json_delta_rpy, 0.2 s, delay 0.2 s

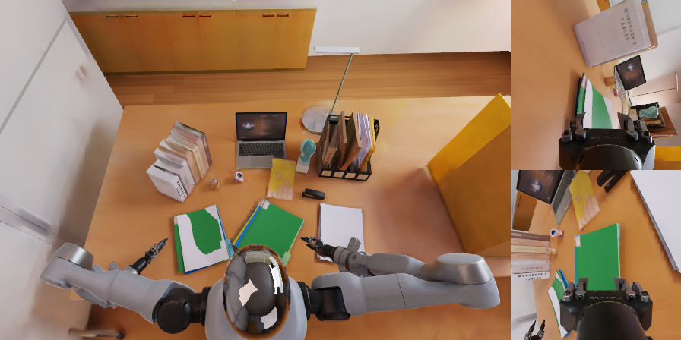R 275 -246 153, 53 53 -66, -38 -55 -75, 51. L 324 408 98, 77 -54 -33, 9 -42 90, 60. Camera -83 11 1361, 53 -4 -85, -6 -100 1

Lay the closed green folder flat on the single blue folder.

{"left": {"position": {"x": 0.7, "y": 0.2, "z": -0.3}, "grip": 0.59}}
